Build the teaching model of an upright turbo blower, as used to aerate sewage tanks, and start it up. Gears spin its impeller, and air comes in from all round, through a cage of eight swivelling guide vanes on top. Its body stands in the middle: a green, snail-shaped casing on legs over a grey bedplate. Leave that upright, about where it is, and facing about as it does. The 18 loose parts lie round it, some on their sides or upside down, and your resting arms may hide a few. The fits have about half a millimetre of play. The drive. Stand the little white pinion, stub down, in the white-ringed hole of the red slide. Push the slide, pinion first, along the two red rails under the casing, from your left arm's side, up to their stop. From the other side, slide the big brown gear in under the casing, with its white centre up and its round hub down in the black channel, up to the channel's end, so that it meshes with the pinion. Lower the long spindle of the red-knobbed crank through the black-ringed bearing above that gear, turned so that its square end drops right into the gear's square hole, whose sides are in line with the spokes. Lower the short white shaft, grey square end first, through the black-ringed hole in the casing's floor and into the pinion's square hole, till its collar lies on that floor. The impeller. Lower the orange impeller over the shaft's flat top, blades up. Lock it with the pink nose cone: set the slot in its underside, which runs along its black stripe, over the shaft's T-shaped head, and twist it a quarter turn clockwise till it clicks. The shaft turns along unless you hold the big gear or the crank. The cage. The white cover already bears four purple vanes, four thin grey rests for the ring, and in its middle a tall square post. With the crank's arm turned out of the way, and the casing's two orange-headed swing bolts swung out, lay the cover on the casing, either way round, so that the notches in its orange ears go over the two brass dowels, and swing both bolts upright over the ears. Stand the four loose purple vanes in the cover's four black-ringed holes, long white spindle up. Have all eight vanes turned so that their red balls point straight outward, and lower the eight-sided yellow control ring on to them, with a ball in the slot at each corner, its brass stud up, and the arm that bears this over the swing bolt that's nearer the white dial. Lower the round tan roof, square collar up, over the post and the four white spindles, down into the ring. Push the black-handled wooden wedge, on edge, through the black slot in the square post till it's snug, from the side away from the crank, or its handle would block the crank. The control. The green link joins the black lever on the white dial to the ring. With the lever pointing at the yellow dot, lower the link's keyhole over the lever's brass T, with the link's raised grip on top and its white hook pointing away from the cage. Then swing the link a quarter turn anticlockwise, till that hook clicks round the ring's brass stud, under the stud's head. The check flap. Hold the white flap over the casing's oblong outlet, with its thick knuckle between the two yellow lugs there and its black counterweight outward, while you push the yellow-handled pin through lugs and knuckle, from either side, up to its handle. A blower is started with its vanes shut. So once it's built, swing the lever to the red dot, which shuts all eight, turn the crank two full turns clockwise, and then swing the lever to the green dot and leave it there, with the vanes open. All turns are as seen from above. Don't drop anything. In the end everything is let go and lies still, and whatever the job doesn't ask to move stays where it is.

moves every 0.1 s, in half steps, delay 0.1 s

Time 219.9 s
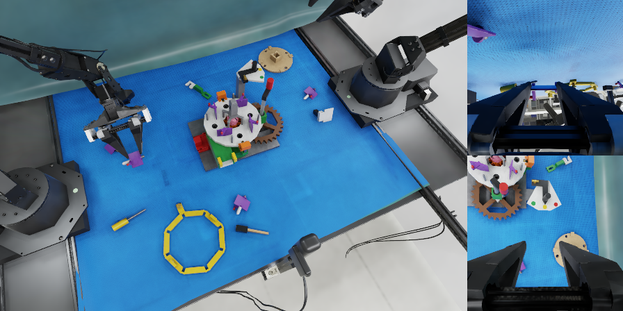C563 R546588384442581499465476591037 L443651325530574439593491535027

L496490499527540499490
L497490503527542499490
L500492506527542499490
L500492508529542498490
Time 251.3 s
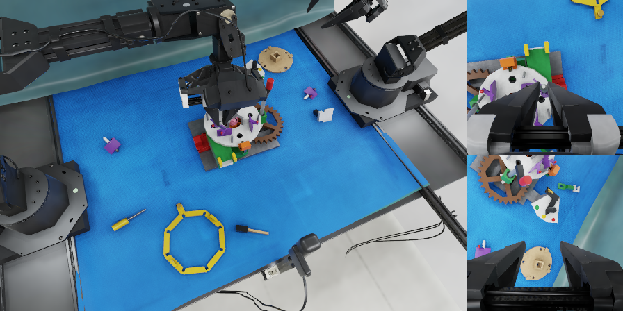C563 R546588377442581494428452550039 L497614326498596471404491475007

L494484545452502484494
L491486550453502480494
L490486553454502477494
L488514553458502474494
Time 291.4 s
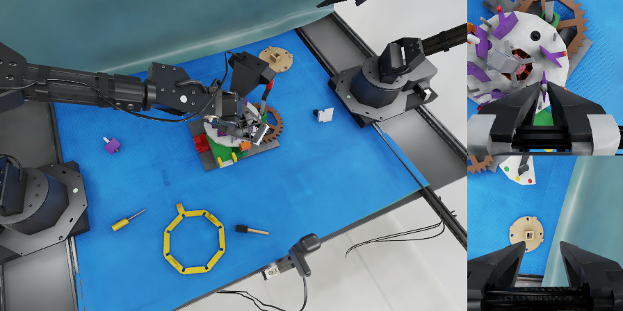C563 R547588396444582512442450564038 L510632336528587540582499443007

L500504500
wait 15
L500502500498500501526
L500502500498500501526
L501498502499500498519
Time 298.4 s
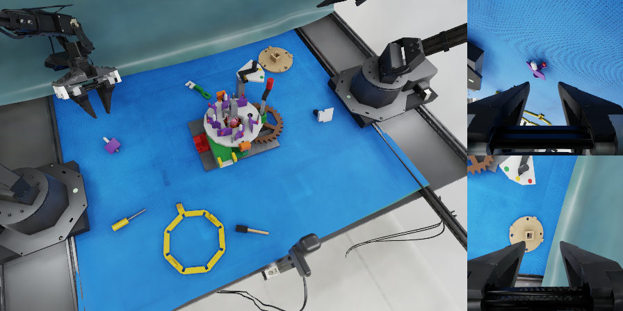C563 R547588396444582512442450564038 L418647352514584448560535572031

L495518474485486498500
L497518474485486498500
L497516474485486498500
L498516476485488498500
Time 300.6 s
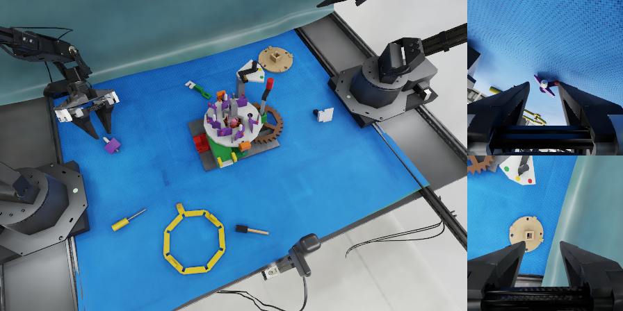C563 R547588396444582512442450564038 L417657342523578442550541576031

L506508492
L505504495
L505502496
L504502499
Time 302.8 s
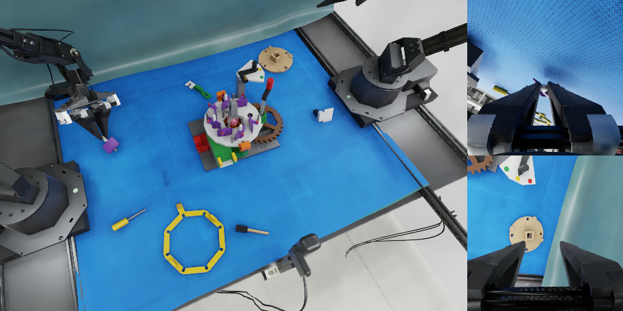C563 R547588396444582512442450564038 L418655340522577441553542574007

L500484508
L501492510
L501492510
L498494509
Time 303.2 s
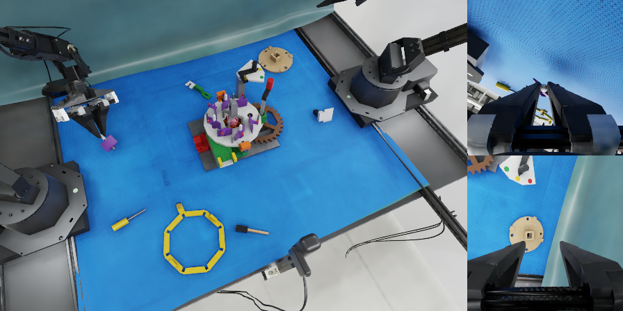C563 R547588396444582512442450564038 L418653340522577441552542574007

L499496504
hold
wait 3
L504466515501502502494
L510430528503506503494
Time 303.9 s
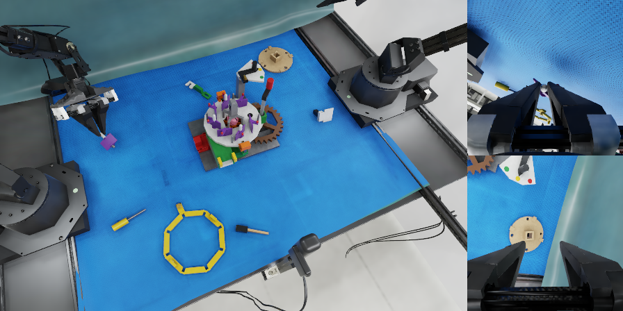C563 R547588396444582512442450564038 L418651341522578442552541575007

L518408545509518510495
L527404553512530515494
L534420557518536520494
L538434556520536521495
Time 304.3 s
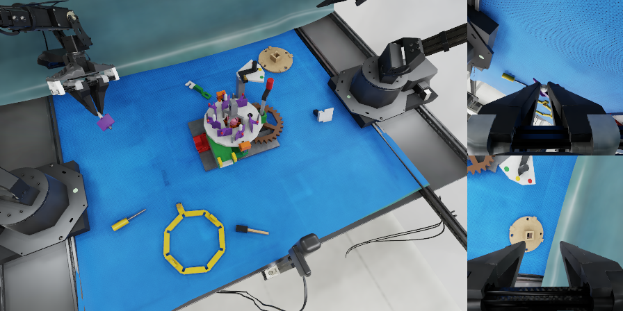C563 R547588396444582512442450564038 L421637349510582444557541571007

L544448556525534522495
L548456555525534524494
L559466554527534522494
L562472551527532522495
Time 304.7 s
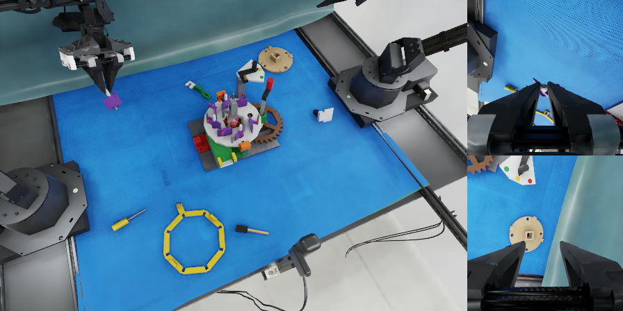C563 R547588396444582512442450564038 L429627358489590457565539565007

L545482535519522516494
L546484533518520514494
L555484535523522515494
L548488530520520511494
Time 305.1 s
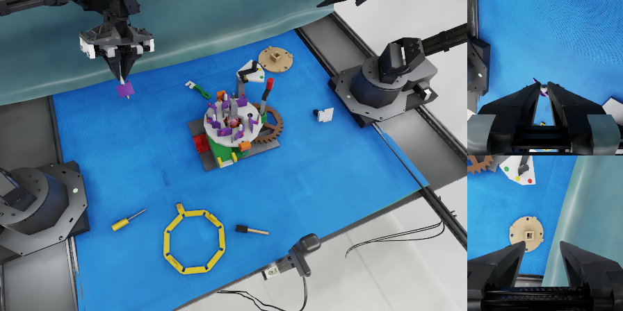C563 R547588396444582512442450564038 L438623365475593471570538561007

L561488525522522511494
L566488528526520512495
L561488525524518510494
L569488518523520508494
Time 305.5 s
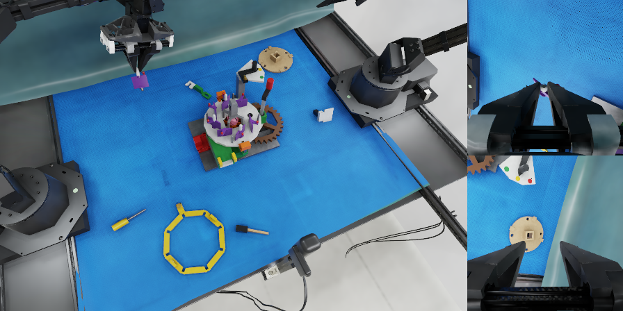C563 R547588396444582512442450564038 L448620368467593487574534557007

L574488519525520508495
L569488518524520506495
L575488510526522505495
L579488509528520505494
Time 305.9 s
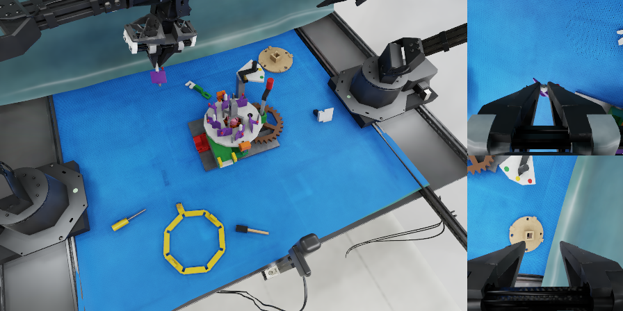C563 R547588396444582512442450564038 L460618371463593504579530553007

L579488507528520503494
L582490502527520501495
L583490500527520501494
L586488497527520501495
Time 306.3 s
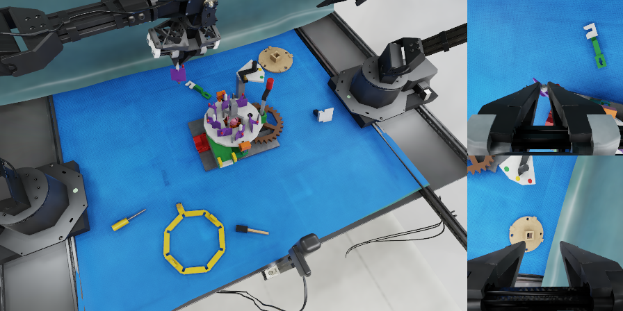C563 R547588396444582512442450564038 L473617370463590521584523549007

L589490490527522501495
L587490484529522498494
L586492482528520496494
L561494489520516497494
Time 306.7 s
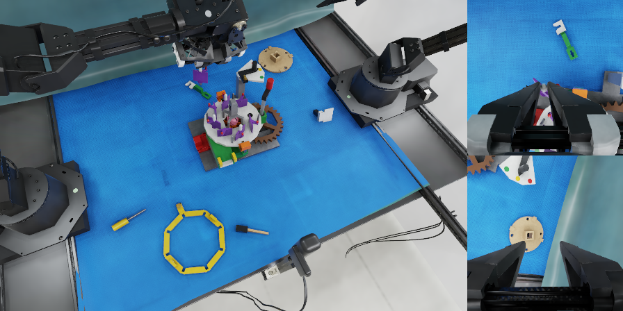C563 R547588396444582512442450564039 L487616367466586538589517542007

L560496486520516497494
L566496484522516496495
L579496476524518496494
L562496477517516495495
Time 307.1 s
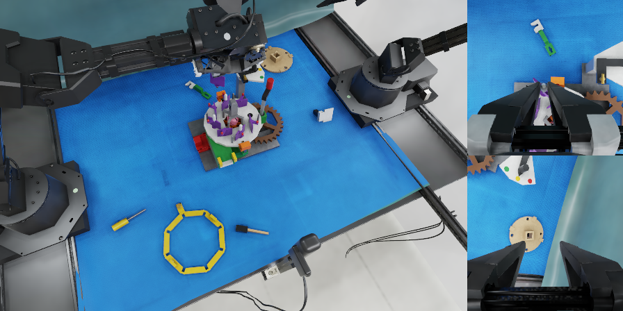C563 R547588396444582512442450564039 L498616364471581550592510537007

L561500473517516495494
L565506472521516492495
L570510468523518492494
L555504473515516496494
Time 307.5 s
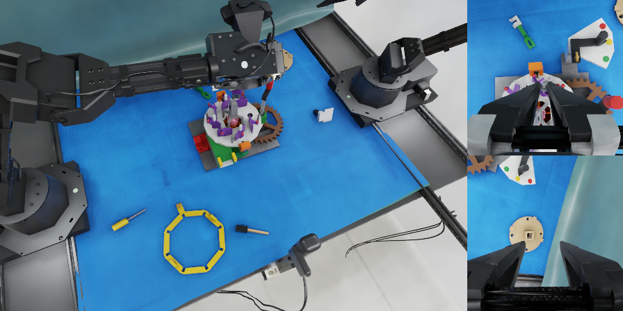C563 R547588396444582512442450564039 L508617359478577560595504530007

L541512476512514497494
L531522483509510495495
L526526491509510495494
L518524491508508500494
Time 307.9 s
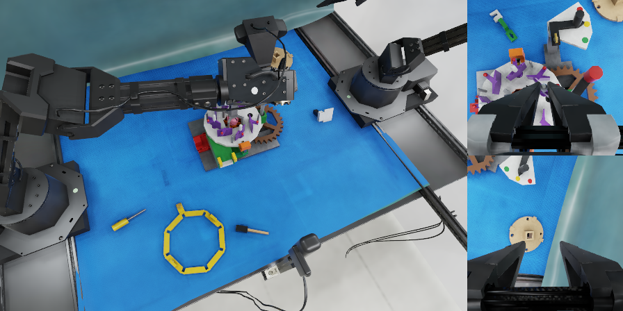C563 R547588396444582512442450564039 L515620354484574566597499524007

L512522492506508500495
L505522496505506503494
L502522501
L501516502
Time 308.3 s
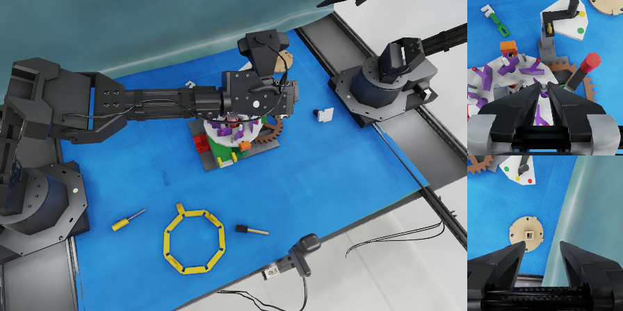C563 R547588396444582512442450564039 L517625353486573567598498522007

L502514501
L502516501
L501518502
L502512501
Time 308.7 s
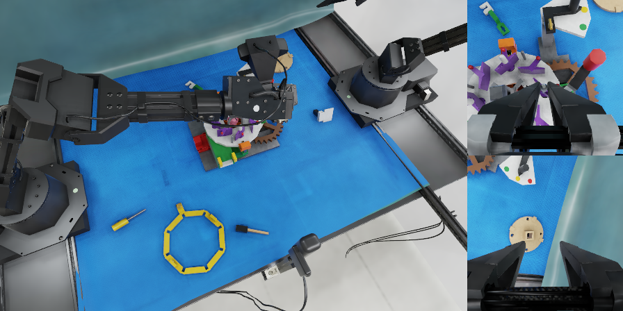C563 R547588396444582512442450564039 L517627353486573567598498522007

L501506502
hold
hold
hold
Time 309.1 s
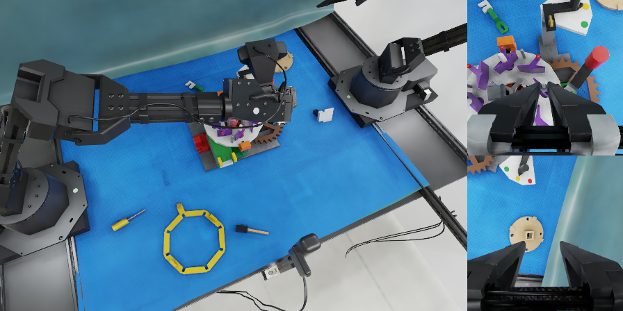C563 R547588396444582512442450564039 L517629353486573567598498522007

hold
hold
hold
hold
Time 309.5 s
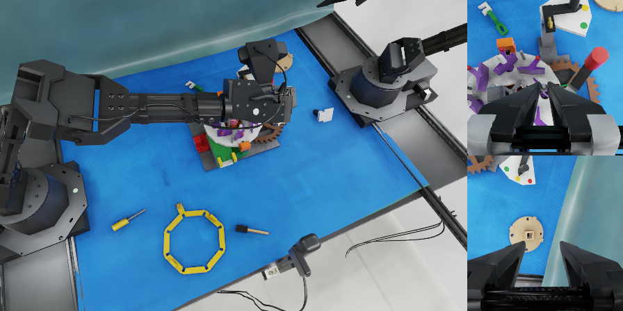C563 R547588396444582512442450564039 L517629353486572568598499521007

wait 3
L502502501
L504506501498504501494
L504508499
L502512499
L500514500
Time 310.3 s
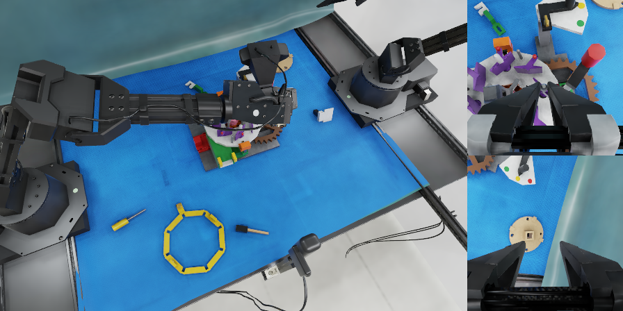C563 R547588396444582512442450564039 L517629353488572569598499519007

L500516500
L498518501500498500495
L496518501502496499495
L496514501
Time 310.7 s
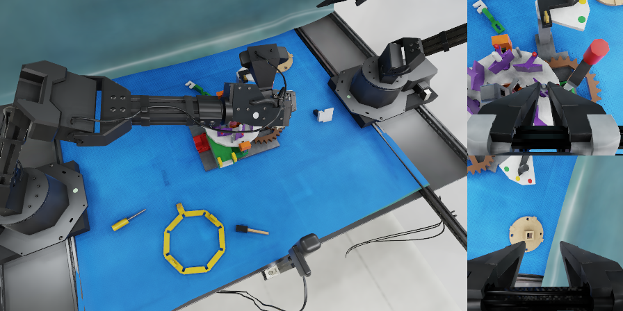C563 R547588396444582512442450564039 L517631353487572568598499519007

L498508501
L498504501
hold
hold
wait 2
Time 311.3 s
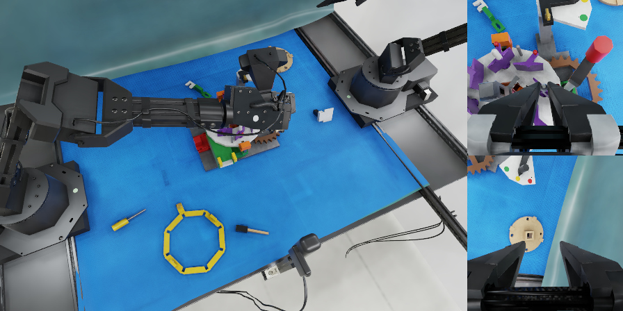C563 R547588396444582512442450564039 L517632353487571569598499520007

hold
hold
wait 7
L500502500500500500514
L499502498500500500514
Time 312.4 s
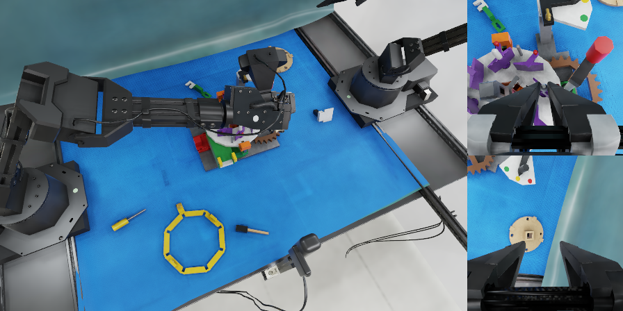C563 R547588396444582512442450564039 L517633353487571569598499520008

L500500500500500500510
L502494501
L502494499
L502494501
L502494501
L502494501
L502494499
L502494499
L502494501
L501496502
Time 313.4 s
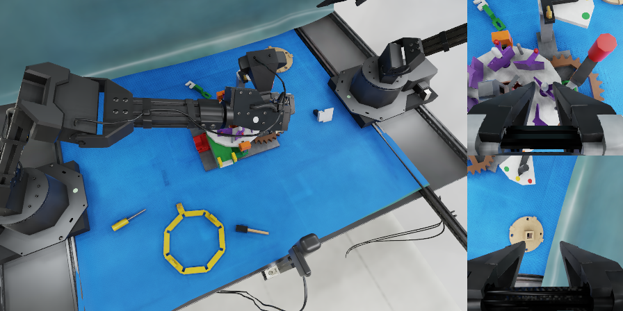C563 R547588396444582512442450564039 L517633352487571569598499520018

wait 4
L504482484
L507464467
L509460442496498495500
L511464418491498490500
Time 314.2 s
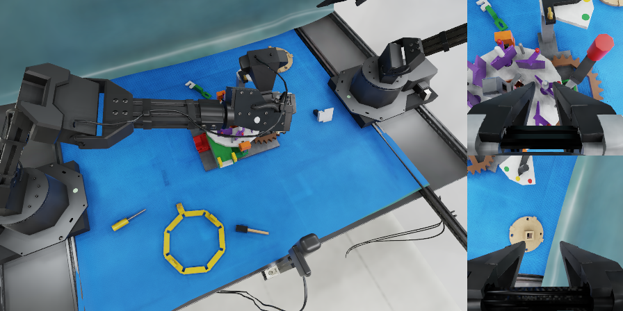C563 R547588396444582512442450564039 L517631350486571569598499521018

L507470428492496488500
L501482427491496488500
L495494422488494487500
L490502418486492487500
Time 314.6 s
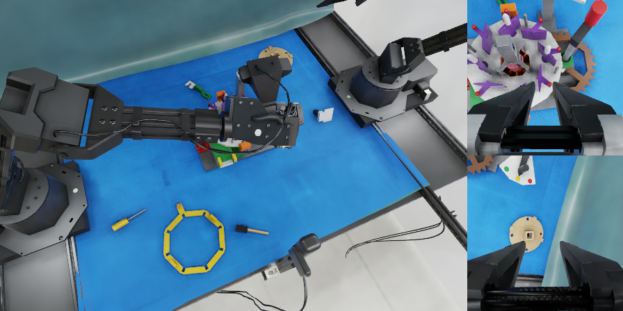C563 R547588396444582512442450564039 L519628338489575565597493523018

L486508412485492490500
L483510409485492490500
L481510414485492490500
L477512415485490490500
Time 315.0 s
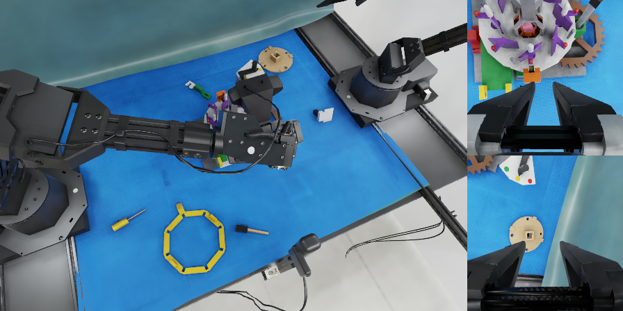C563 R547588396444582512442450564039 L517629324492581558595488529018

L474516414483490492500
L472516414484490494500
L468516415484490494500
L465516416486488494500
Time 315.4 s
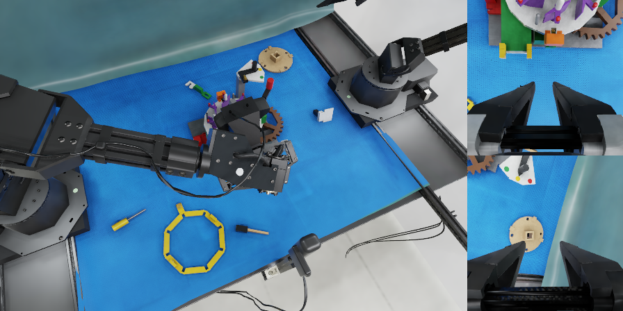C563 R547588396444582512442450564039 L514631310493586551592486536018

L461518419486488495500
L457520420484488496505
L455520421484486496505
L454520423485486498500
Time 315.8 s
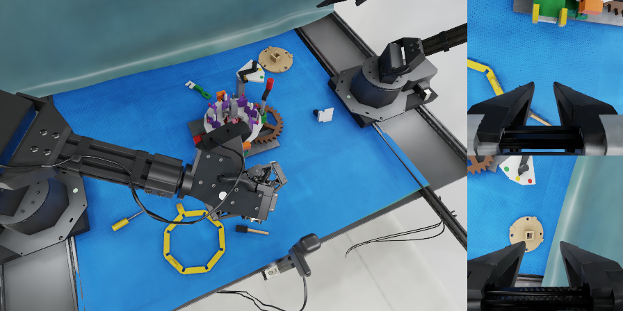C563 R547588396444582512442450564039 L508634297494590543588485545021

L450522424485486500500
L444524426486486502500
L445524428486484502500
L441524429486484502500
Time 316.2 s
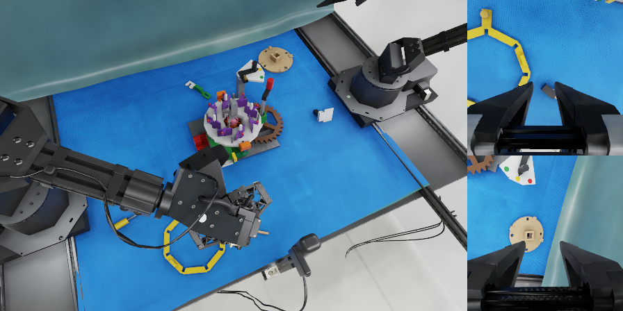C563 R547588396444582512442450564039 L501636284493593535583486554023

L435526431486482504500
L434524433486482504500
L433526436489482505500
L432528440489482505500
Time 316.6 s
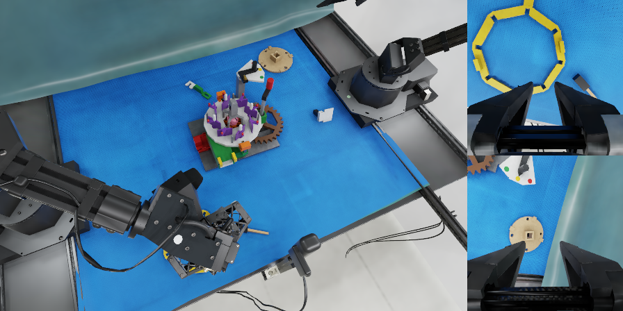C563 R547588396444582512442450564039 L492639273490596527577490563023

L433528446489484507500
L448522462493488506500
L453524473495490505500
L455528479496490507500
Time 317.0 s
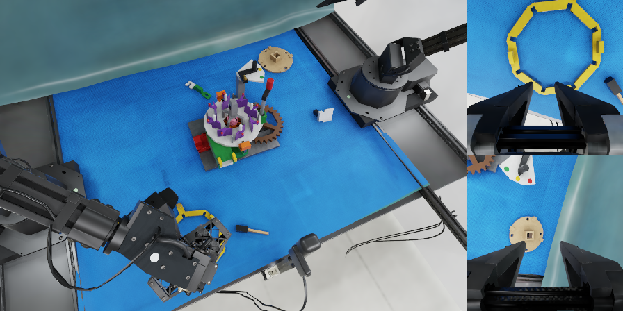C563 R547588396444582512442450564039 L484642266487597522572494570023

L457528481496490507500
L462526483496492507500
L465522487498492507500
L470518488497494505500
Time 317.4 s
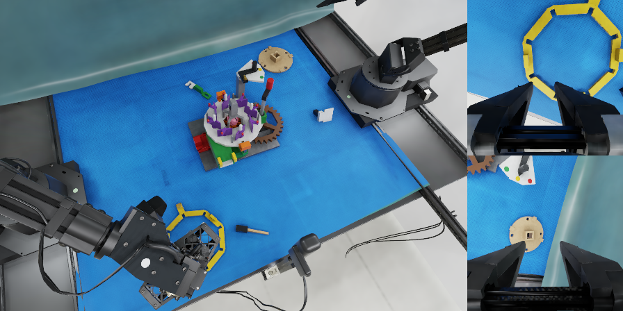C563 R547588396444582512442450564039 L480645263485597519568496573023

L470518490497494505500
L472518489498494507500
L472518489498494507500
L472516489498496507500
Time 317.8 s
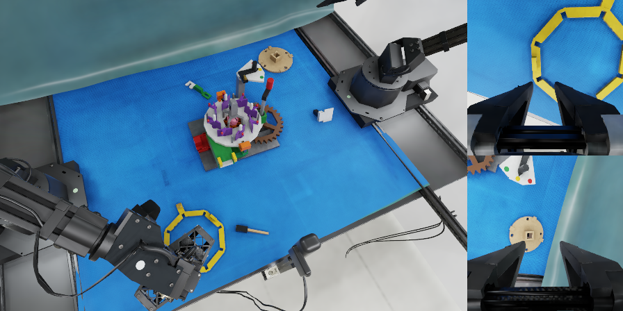C563 R547588396444582512442450564039 L477647262485597518566497575023

L477514492500496506500
L481512493500498506500
L482510497500498506500
L483510498500498506500
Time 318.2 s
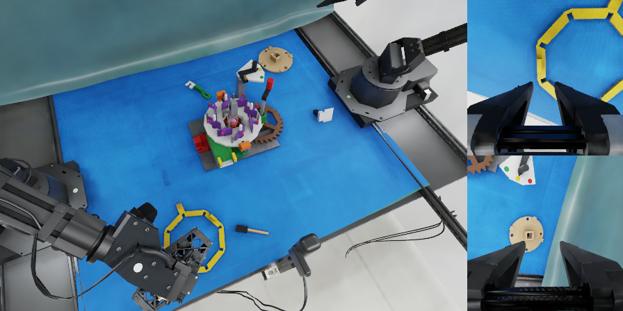C563 R547588396444582512442450564039 L476648261484597517566497575023

L483510498500498506500
L483510498500498506500
L487508497
L491506498
L494506500
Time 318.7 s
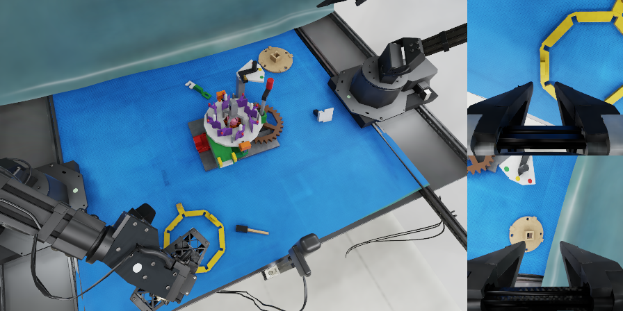C563 R547588396444582512442450564039 L475648260483597517565498576023

L498504501
hold
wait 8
L495522504
L492542508
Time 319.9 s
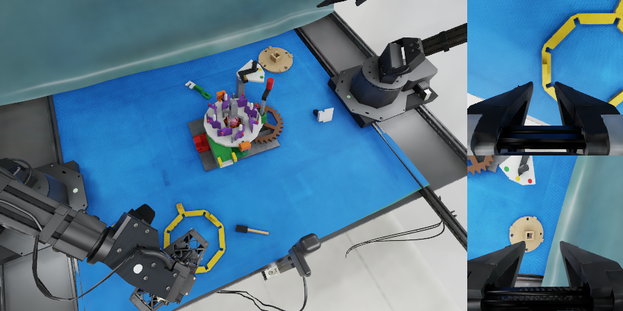C563 R547588396444582512442450564039 L474649260482597517565499576023

L492538508
L494534508
L494536510
L496528509
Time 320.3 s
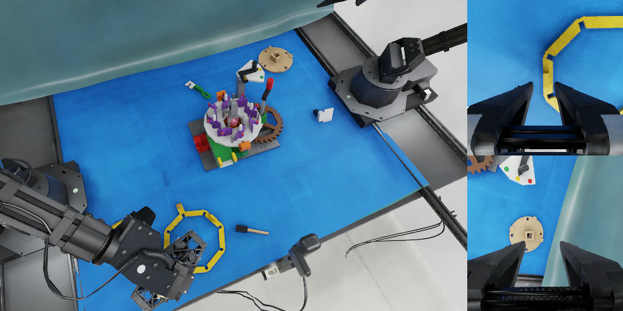C563 R547588396444582512442450564039 L473656261482597517565499576023

L498518507
L500510506
L500506506
L500504506
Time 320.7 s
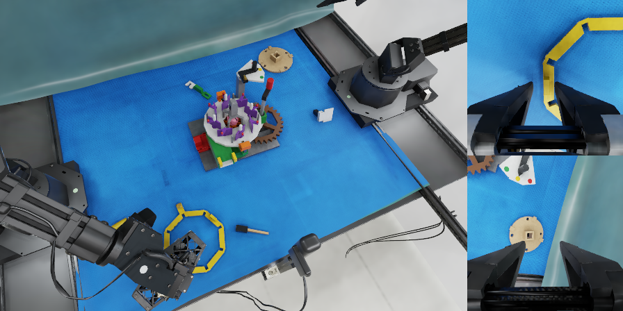C563 R547588396444582512442450564039 L472659261482597517566499575023

L502502506
L500502506
L500502506
L501502504
L502500501499498498477
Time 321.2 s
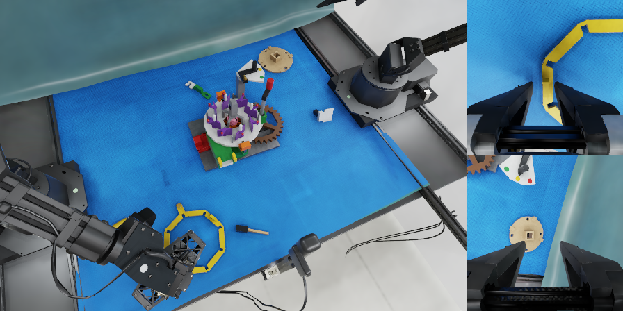C563 R547588396444582512442450564039 L472659262482597517565499576023

L501500502499500498477
L501500502500500500489
L500500500500500500495
L500500500500500500495
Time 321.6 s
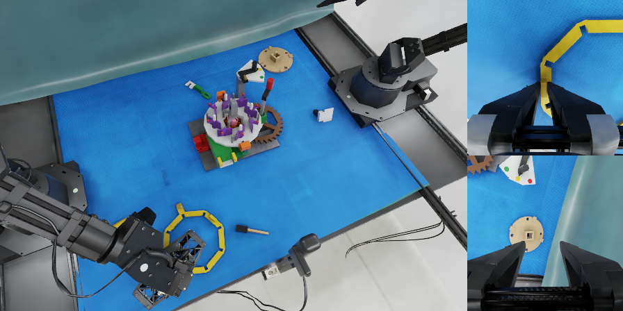C563 R547588396444582512442450564039 L472659262482597517565499576006

L500500500500500500495
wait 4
L500488500
L500476500
L500464500
L503456497
L509464495
L511476495
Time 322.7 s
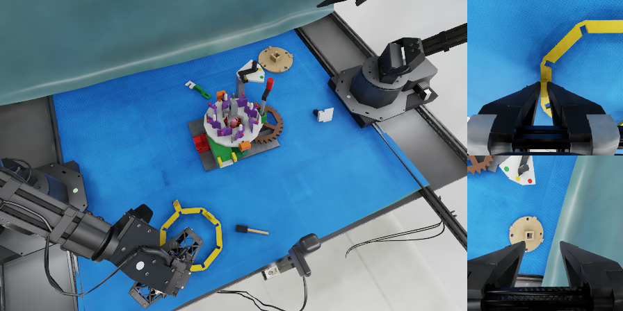C563 R547588396444582512442450564039 L471656263480596518565499576006

L511484495
L511486493
L511486493
L507490494
